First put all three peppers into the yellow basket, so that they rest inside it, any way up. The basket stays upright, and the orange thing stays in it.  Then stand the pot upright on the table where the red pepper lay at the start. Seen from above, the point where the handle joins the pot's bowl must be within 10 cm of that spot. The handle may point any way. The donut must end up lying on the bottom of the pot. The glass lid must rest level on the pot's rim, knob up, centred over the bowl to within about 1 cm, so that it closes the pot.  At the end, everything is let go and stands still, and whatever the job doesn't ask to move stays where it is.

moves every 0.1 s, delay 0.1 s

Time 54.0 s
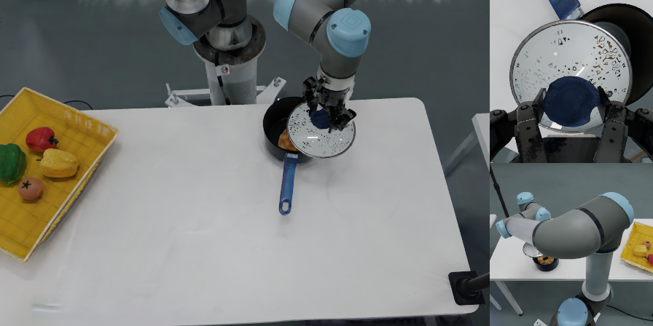C564 R538718386500600501565501424062

R473506515
R494501503
hold
hold
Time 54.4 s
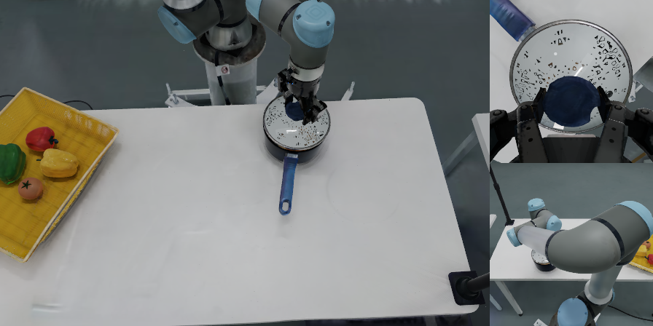C564 R527720392500600500563500422062

hold
R500505500
R500511500
R500512500
R500508500
R500504500
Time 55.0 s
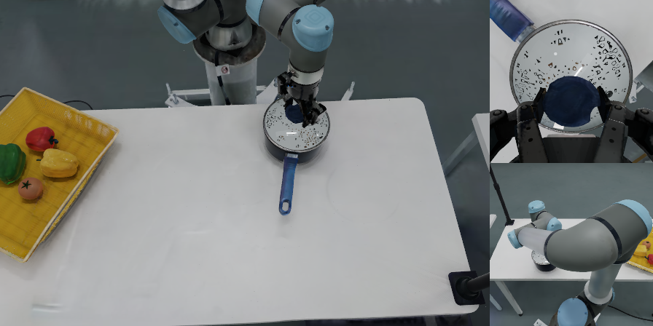C564 R527723391500600500563500422062

R499503501501500500518
R499501501501500500518
R500500501500500500518
R500499500500500500510
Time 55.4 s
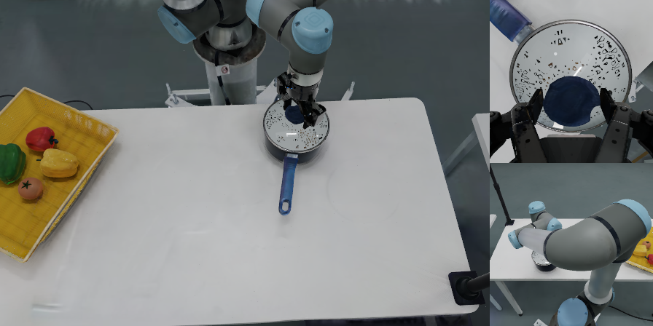C564 R527724392500600500563500422075

hold
hold
R500487500
R500473500
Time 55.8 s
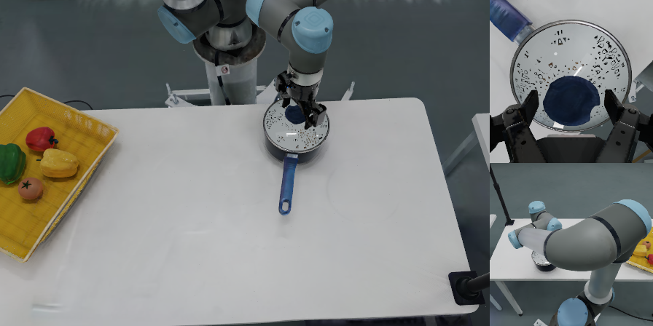C564 R527724392500600500563500422080

R500451500500500500508
R500440500500500500508
R500456500499500500508
R500481500
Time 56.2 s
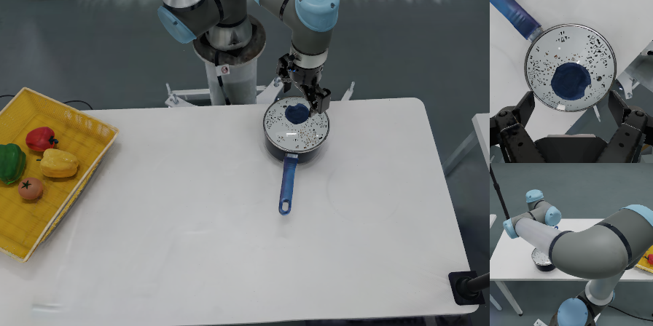C564 R527707392500600500563500422088

hold
hold
hold
hold
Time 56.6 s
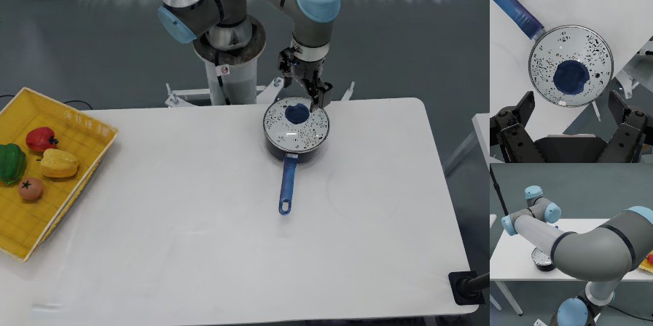C564 R527705392500600500563500422088

hold
hold
hold
hold
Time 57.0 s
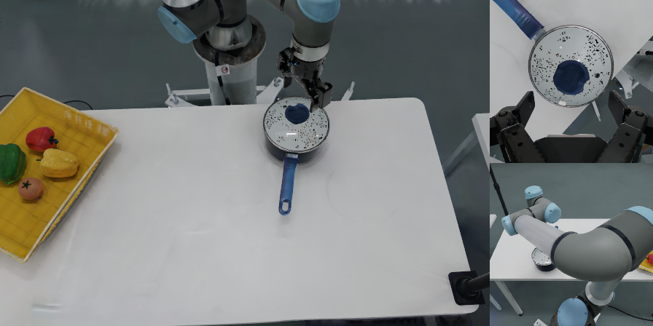C564 R527705392500600500563500422088

hold
hold
hold
hold
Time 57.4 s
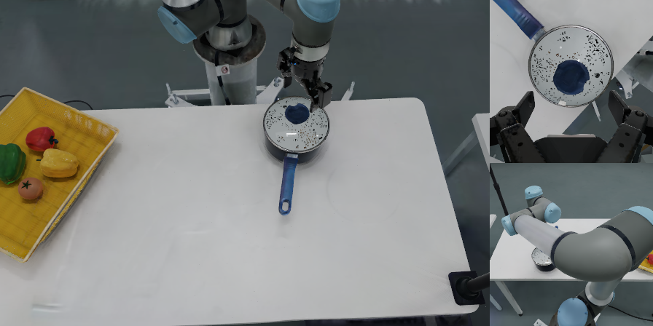C564 R527705392500600500563500422088

hold
hold
hold
hold
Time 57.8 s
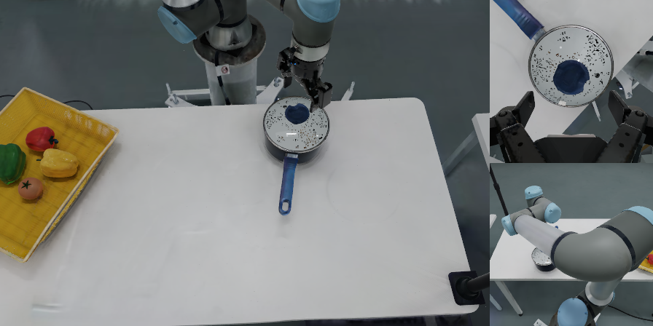C564 R527705392500600500563500422088

done
